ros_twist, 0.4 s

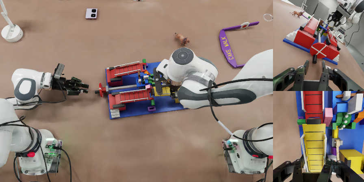R 253 -156 125, 2 -6 -100, 99 14 2, 53. L 282 302 61, -8 -93 -35, -85 -12 52, 38. Camera -94 15 1027, 35 1 -94, 1 -100 -1

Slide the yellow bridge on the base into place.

right_twist: {linear: {x: -0.001, y: 0.002, z: 0.000}, angular: {x: -0.01, y: 0.00, z: 0.01}}
right_gripper: {position: 0.012}
left_twist: {linear: {x: 0.000, y: 0.000, z: 0.000}, angular: {x: 0.00, y: 0.00, z: 0.00}}
left_gripper: {position: 0.038}
